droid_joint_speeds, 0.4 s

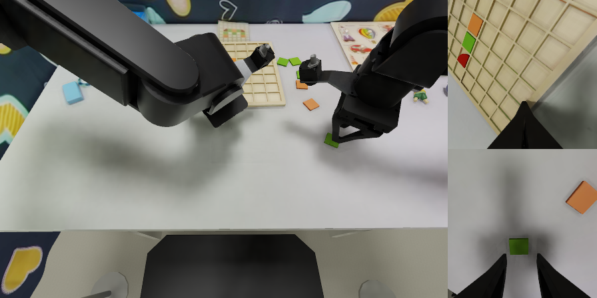R joints -103 49 116 -130 -92 -18 71, 416 -182 32, 0 0 -100, 87 -49 0, 34. L joints 98 -15 -122 127 75 65 -60, 497 40 19, 53 0 -85, -70 -56 -44, 0. Torso joints 179. Base. Camera 217 25 320, 49 0 -87, 0 -100 0

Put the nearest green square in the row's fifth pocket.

[0.01, 0.01, -0.01, -0.02, 0.01, -0.01, 0.00, 0.65, 0.00, 0.00, 0.00, 0.00, 0.00, 0.00, 0.00, 1.00, 0.000, 0.000, 0.000, 0.000]
